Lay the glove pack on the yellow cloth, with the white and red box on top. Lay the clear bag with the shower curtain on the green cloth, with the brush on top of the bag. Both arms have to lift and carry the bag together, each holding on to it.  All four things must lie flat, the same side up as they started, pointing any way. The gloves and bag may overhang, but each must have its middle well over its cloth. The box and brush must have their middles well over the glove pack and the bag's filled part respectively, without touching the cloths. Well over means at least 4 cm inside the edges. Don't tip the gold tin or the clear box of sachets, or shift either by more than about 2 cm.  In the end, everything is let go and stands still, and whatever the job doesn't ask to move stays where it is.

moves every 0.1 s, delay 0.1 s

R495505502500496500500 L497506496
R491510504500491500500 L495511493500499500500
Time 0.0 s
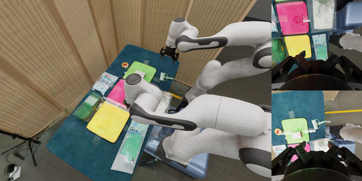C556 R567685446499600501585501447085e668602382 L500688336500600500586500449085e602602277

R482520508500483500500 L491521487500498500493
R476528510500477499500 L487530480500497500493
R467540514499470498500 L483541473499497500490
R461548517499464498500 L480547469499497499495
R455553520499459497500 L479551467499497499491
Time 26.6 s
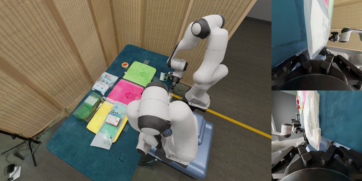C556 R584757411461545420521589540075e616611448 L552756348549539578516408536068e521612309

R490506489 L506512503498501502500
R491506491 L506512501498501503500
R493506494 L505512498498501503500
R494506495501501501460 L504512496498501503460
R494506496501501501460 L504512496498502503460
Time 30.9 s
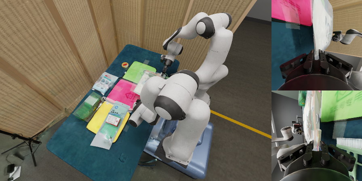C556 R565738451458547422518588543023e620606443 L537739390548541578520409536017e542602318

R481502574496499497490 L481496579498501497490
R483506570497500496490 L483501576498501497490
R484509566497500496490 L484505572498501497490
R487515558496500493490 L486511564497500494490
R489519551494500491490 L488514557496500492490
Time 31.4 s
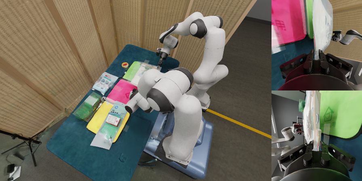C556 R558738473459546421517589543023e618615455 L531739412548542577520409537017e538607326

R490523546493500489490 L489519552495500490490
R491526543493499488490 L490521549494500490490
R493525538494499488490 L491520545495501490490
R495523534494499489490 L491518541495501491490
R498515523496499491490 L493510531496501494490
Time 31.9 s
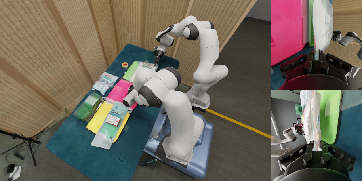C556 R553746489462545419525589537023e614630466 L527748428551540576510409541017e530618337

R500508515497499493490 L495503522497501496490
R503502508498498494532 L497496516498502498534
R504498505499498495533 L498492512498502499534
R505496503499498495533 L499490511498502499533
R507495504499499495524 L494491508498500499524
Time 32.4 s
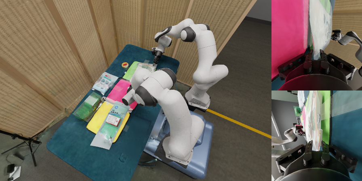C556 R551750493463544418528589535036e612638470 L528751434554538575507409541031e527623340

R510495506500499496515 L488495502497499500516
R512496507500500497506 L486498497497498500507
R511498506 L488500494498498501500
R508498504 L492499494
R504499501 L496499494
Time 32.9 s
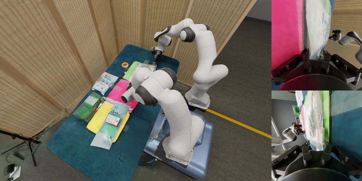C556 R552750494466545417531588535055e611638470 L526750436555539574507410543051e527623341

R501499500 L501499496
R500499499 L503499497
R499499498 L504499497
R499499498 L504499498
R499499499507500497511 L503499498494500504512
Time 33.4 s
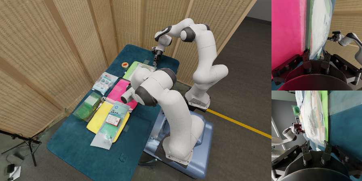C556 R553750495466545417531588535055e612638470 L525750435554540574507410543051e527623340

R500500499513500495511 L502500499489500508512
R500501499518500493515 L502500500485500511517
R500500498520500492507 L502498500484500512508
R502500498520500491512 L501497498484500511515
R505501499519500491506 L499498495485500510507
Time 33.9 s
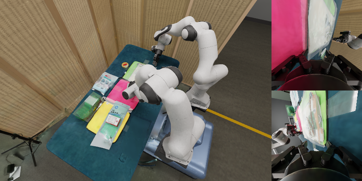C556 R552750497469558425536581547074e611631466 L525750434549556567516418555072e532618340

R506502499514500493500 L498499495489500506506
R507503498509501496500 L497501495494500503500
R506504498505501498500 L497504496497500501500
R506506498503501498500 L498507496
R505506499503501498500 L499508497
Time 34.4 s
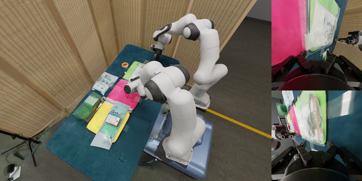C556 R553748496472568432540572557079e610624460 L524748434544565561522426563078e538614340

R503506499503501499500 L500507498
R502504499 L500506500
R500501498 L500505501
L500504502
L500504502
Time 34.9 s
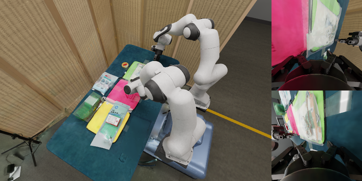C556 R554750496473570434541570558079e610623459 L524749433544566561522426564078e538615340

L499503502
L498502502
L498501503
L498500503
L498500503
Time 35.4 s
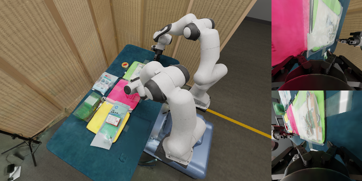C556 R554750496473571435541570559079e610623459 L525750432545566560522427564078e538615340

L499500502
hold
hold
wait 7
R504500509503500498500 L495498492497500502500
R507498517507500497500 L490496485494500504500
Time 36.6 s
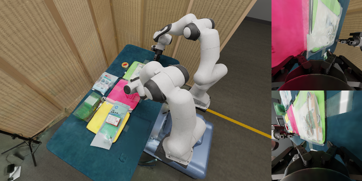C556 R554750496473570435541570558079e610622458 L524750433545566560522427564078e538615340

R512482516511499495500 L488481480490499507500
R516466511515499493500 L488465477488499509500
R524456492519496491500 L494448470488499511500
R532453473522495490500 L500436462489499511500
R541464453524493490490 L503436449492499511500
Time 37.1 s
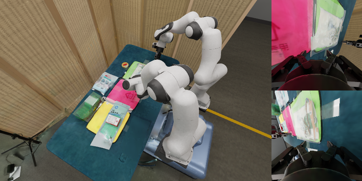C556 R557745502476580445543560568079e612617453 L518745428539577551529437572078e542610336

R549476440525491490490 L505441437494500510500
R554487434525490491487 L505449429496500509500
R557493432525490491494 L505455424497500509500
R557494434525489492490 L506460428497500508500
R556493436526489493494 L507462433498500507500
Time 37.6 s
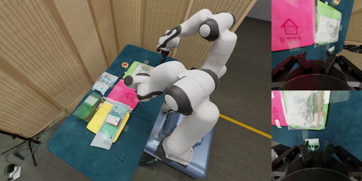C556 R572740484489594468538534586062e621600429 L516726411529584545537446576078e556598318

R550492441524490494491 L508468445499500505500
R545491445523491495495 L509474454499500503500
R535490456519493496495 L511483468
R527490466516495497500 L511490478
R517491479512497498500 L510495485
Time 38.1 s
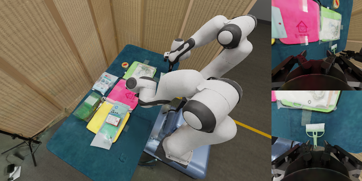C556 R588740466499600491527509596051e633593406 L516717397523587544541451577078e567594303

R509491490508499499500 L509498488
R504493497506500500500 L509498490
R502494501504500500500 L507498491
R501495502503500499500 L504497494
R501496502503500499500 L502497496
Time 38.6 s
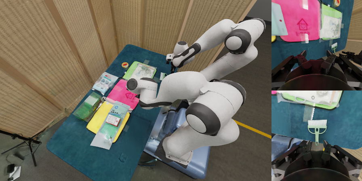C556 R591739461499600498525503597051e638593397 L518717394524587543541451577078e569593300

R501497501 L501498499
R501498500
hold
hold
hold
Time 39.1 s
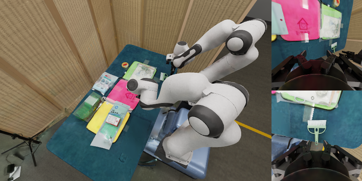C556 R591738461500600500525500597051e639593396 L518716393524587544541450577078e570593299

hold
hold
hold
hold
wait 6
L499500502
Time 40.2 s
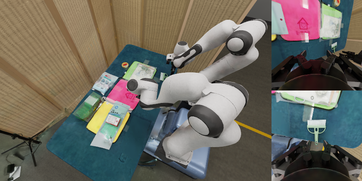C556 R592738462500600500526500597051e639593395 L518716393524587543541450577078e570593299

L498499502
L498499502
L499499501
hold
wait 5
R498508501
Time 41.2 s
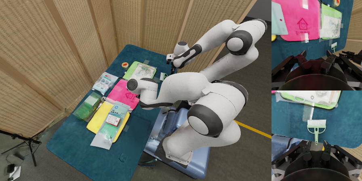C556 R592738461500600500526500597051e639593396 L518716394524587543541450577078e570593299

R498516500
R497527499
R498535497
R499539497
R499537497
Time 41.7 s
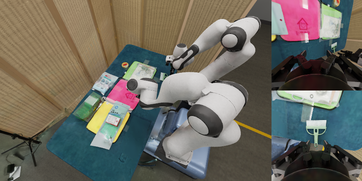C556 R591744462499600501525499597051e634593403 L518716394524587543541450577078e570593299

R499530498
R499524499
R498519502
R498516503
R498514504
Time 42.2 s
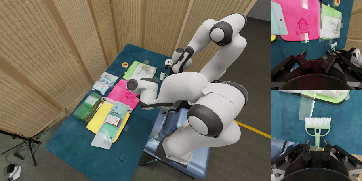C556 R591753460500600500524500597051e626595416 L518716394524587543541450577078e570593299

R498510503
R499509503
R500509504
R500510504
R501510504
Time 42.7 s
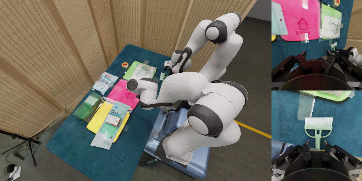C556 R590758460500600500524500597051e622597422 L518716394524587543541450577078e570593299

R501507504
R500505504
R499502503
R499501503
R499500503500501500460
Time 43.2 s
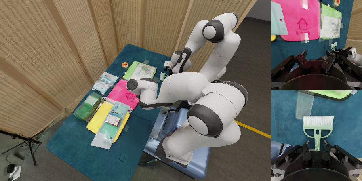C556 R591760461500600500524500597051e621598425 L518716394524587543541450577078e570593299

R499500503500501500460
R499500502500501500460
R500501502500501499462
R501501501500501499472
R501501500500501499478
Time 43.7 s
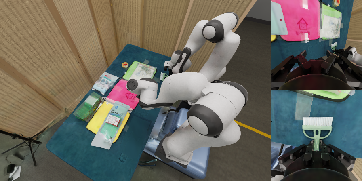C556 R590759461499600500525500597022e620598425 L518716394524587543541450577078e570593299

R500501498499500500478
R500501498499500500478
R500501498
hold
hold
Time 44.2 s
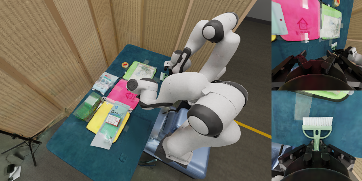C556 R590759462500600501526500597022e620598425 L518716394524587543541450577078e570593299

hold
hold
hold
hold
hold
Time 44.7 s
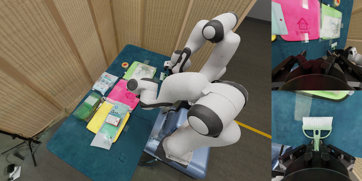C556 R590759461499600500526500597022e620598425 L518716394524587543541450577078e570593299

hold
hold
hold
hold
R502490499
R502480499
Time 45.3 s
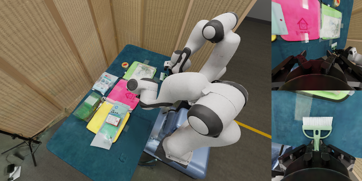C556 R590759461499600500526500597022e621598424 L518716394524587543541450577078e570593299

R499461500
R496443502
R476439505503499501490
R459441507504500501490
R441458505504500502490
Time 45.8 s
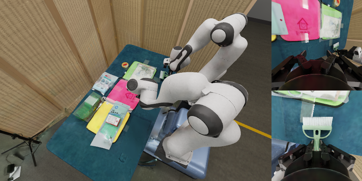C556 R587749461501600497525503597022e626595414 L518716394524587543541450577078e570593299

R430474502503501501490
R425487502
R424495503
R424500506
R423502508
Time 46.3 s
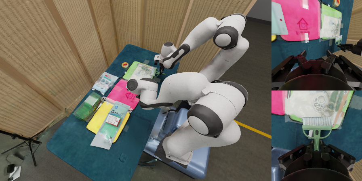C556 R562740461499600500523500597022e624595410 L518716394524587543541450577078e570593299

R423502510
R422501510
R422502511
R423504511
R437516511
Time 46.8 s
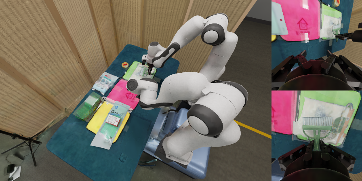C556 R535741462499600498524502597022e611600423 L518716394524587543541450577078e570593299

R451528511
R472533511502502499490
R486532512503502499490
R493526513504502500490
R495519513504502500490
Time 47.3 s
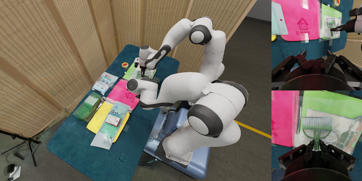C556 R521751462500600496524504597022e600609433 L518716394524587543541450577078e570593299

R495508512505501501490
R495501512505501501490
R496498511505501501490
R497498510504501501490
R497498510504501501520
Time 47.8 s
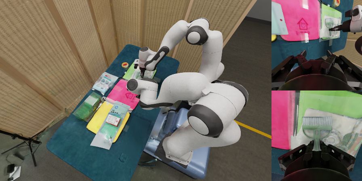C556 R520755462501600496524504597022e597611435 L518716394524587543541450577078e570593299

R498498510504501501520
R498498508504501501520
R498497505503501500513
R499497503
R499497501
